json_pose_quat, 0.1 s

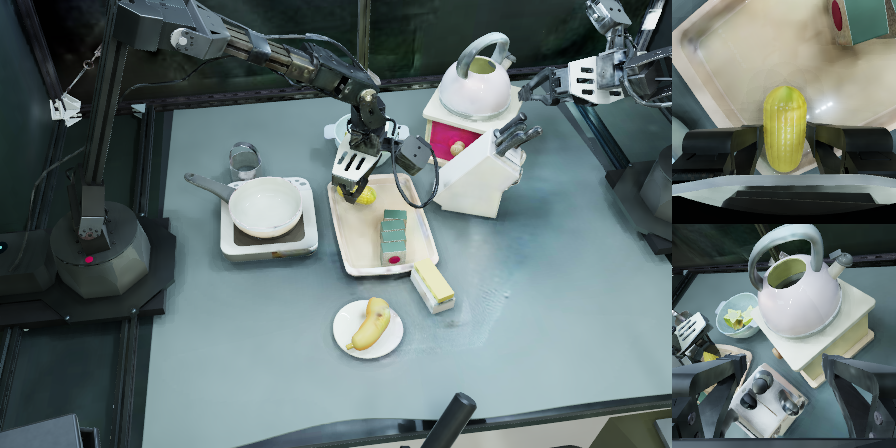R 104 -218 197, 65 51 -57, 34 -86 -37, 62. L 112 63 21, 1 0 -100, -86 51 -1, 31. Camera -663 212 786, 67 -10 -73, -14 -99 0
{"right": {"position": [0.104, -0.218, 0.197], "rotation": [0.249, -0.882, -0.084, -0.392], "gripper": 0.062}, "left": {"position": [0.112, 0.063, 0.021], "rotation": [0.003, -0.494, 0.870, -0.002], "gripper": 0.031}}

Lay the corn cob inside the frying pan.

{"right": {"rotation": [0.250, -0.881, -0.085, -0.392]}, "left": {"position": [0.112, 0.062, 0.031], "rotation": [0.003, -0.492, 0.870, -0.003], "gripper": 0.000}}
